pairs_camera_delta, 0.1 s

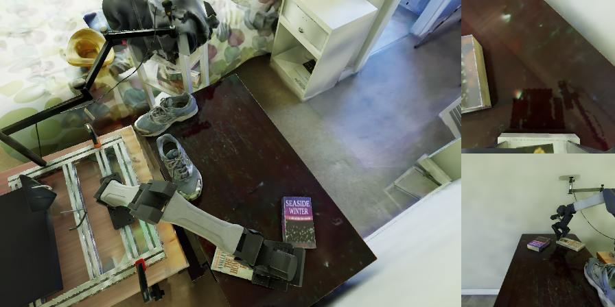R 111 347 835, 45 49 74, -24 87 -43, 73. Camera 932, 0 -44 -90

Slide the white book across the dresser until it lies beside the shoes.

position x=-39 y=-5 z=+16 rotation rx=+1.3 ry=-2.1 rz=+1.6 grip=+1
